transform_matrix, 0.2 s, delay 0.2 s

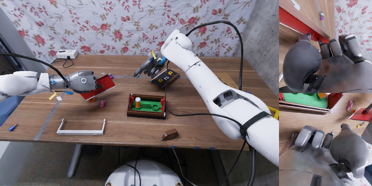R 618 44 135, -32 68 -65, -70 29 65, 37, tips -42 -137 237, -41 -185 237, -13 -138 139, 5 -143 129, 24 -149 124. L 556 261 108, 68 2 -74, 36 -88 30, 29, tips -55 149 224, -57 189 226, -25 148 130, -6 153 123, 13 163 111. Camera 39 18 617, 69 2 -73, 1 -100 -1
right matrix: -0.637 -0.700 -0.323 0.618 -0.668 0.292 0.685 0.044 -0.385 0.652 -0.653 0.135; gripper: 0.037; thumb: -0.042 -0.137 0.237; index: -0.041 -0.185 0.237; middle: -0.013 -0.138 0.139; ring: 0.005 -0.143 0.129; little: 0.024 -0.149 0.124
left matrix: 0.644 0.359 0.676 0.556 0.467 -0.884 0.024 0.261 0.606 0.300 -0.737 0.108; gripper: 0.029; thumb: -0.055 0.149 0.224; index: -0.057 0.189 0.226; middle: -0.025 0.148 0.130; ring: -0.006 0.153 0.123; little: 0.013 0.163 0.111

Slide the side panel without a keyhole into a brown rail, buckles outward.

right matrix: -0.636 -0.700 -0.323 0.618 -0.668 0.292 0.684 0.044 -0.385 0.651 -0.654 0.135; gripper: 0.041
left matrix: 0.673 0.127 0.728 0.562 0.169 -0.985 0.015 0.223 0.720 0.113 -0.685 0.110; gripper: 0.000; index: -0.056 0.189 0.226
